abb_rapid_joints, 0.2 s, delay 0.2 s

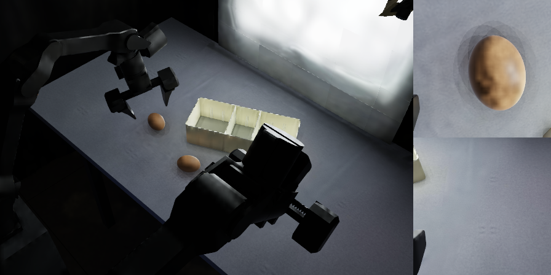R joints 1 70 73 -44 -1 1, 353 -242 274, 76 2 -66, 2 -100 -1, 86. L joints 4 121 102 -61 5 -64, 447 267 75, 17 -8 -98, 91 -37 19, 86. Camera -28 -432 830, 49 49 -72, 71 -70 0
T_ROB_R: MoveAbsJ [1.0,70.2,73.1,-43.8,-0.7,0.6], vmax, fine, tool0;
T_ROB_R: g_MoveTo 86.0;
T_ROB_L: MoveAbsJ [4.4,121.0,101.5,-60.9,5.2,-63.8], vmax, fine, tool0;
T_ROB_L: g_MoveTo 85.9;

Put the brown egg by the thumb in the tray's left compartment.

T_ROB_L: MoveAbsJ [4.4,121.8,100.4,-58.5,5.3,-68.1], vmax, fine, tool0;
T_ROB_L: g_MoveTo 80.6;
